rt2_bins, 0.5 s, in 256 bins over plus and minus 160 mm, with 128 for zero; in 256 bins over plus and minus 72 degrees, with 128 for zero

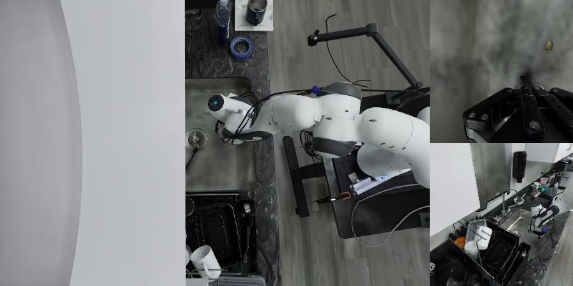R 527 -299 -128, -29 1 -96, 96 2 -29, 0. Camera 667 31 1205, -1 -18 -98, -99 15 -1

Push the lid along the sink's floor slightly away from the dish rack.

0 127 125 128 128 128 128 254
